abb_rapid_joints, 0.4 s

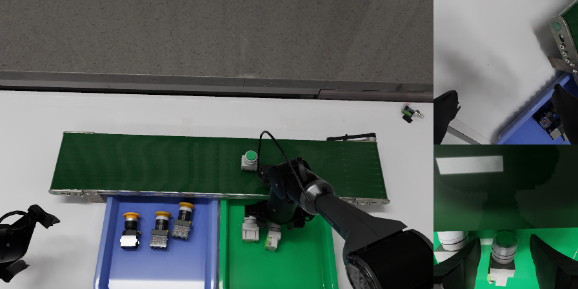R joints 25 110 -62 2 54 25, 278 -153 27, -11 -2 -99, 0 -100 2, 51. L joints 33 76 -32 -28 46 -2, 216 334 93, 31 -19 -93, 75 -56 36, 99. Camera 17 -7 871, 48 -1 -88, 1 -100 2
T_ROB_R: MoveAbsJ [25.0,109.6,-61.6,2.1,54.0,24.7], vmax, fine, tool0;
T_ROB_R: g_MoveTo 51.1;
T_ROB_L: MoveAbsJ [33.5,76.1,-32.0,-28.4,46.1,-2.0], vmax, fine, tool0;
T_ROB_L: g_MoveTo 99.2;

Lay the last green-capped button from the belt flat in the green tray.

T_ROB_R: MoveAbsJ [24.6,96.2,-58.4,6.6,48.7,22.4], vmax, fine, tool0;
T_ROB_L: g_MoveTo 99.6;
